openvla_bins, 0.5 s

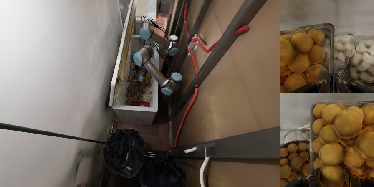R -26 -346 1860, 24 58 78, -14 81 -56, 51. L 5 -160 1760, 35 28 89, -3 96 -29, 8. Camera 1851, 0 -45 -89

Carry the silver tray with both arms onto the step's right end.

137 50 164 135 127 126 30 137 52 169 135 128 127 0
